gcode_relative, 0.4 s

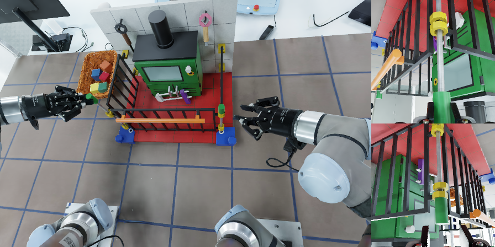R 429 -258 325, 44 75 -50, -87 50 -1, 36. L 457 240 374, 45 -75 -50, 86 51 2, 20. Camera 160 -198 895, 37 18 -91, 7 -98 -16

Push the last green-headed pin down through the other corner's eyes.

T1 G91 G1 X0.0 Y0.0 Z0.0 A0.0 B0.0 C0.0 S36.3
T2 G91 G1 X-0.4 Y0.6 Z-16.0 A0.0 B0.0 C0.0 S0.0
